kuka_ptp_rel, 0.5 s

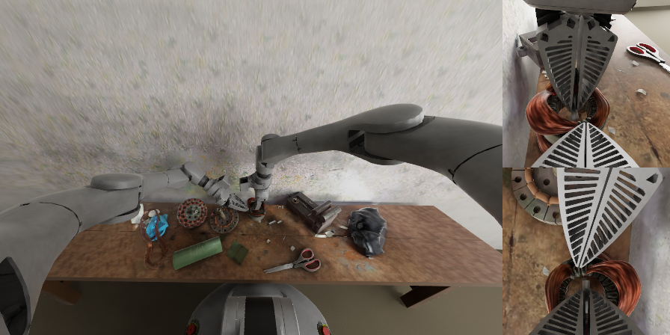R joints 47 -15 -115 -85 49 -51 38, 546 3 66, 13 9 -99, 99 8 13, 4. L joints -18 34 100 -41 -53 -23 -73, 537 58 65, -12 -78 -61, -99 15 0, 0. Base. Camera 41 26 638, 84 1 -54, 1 -100 0

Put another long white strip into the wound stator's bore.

R: PTP_REL {A1 -0.72, A2 0.38, A3 -0.16, A4 0.78, A5 -0.25, A6 0.40, A7 -0.24}
R: GRIP(1.6)
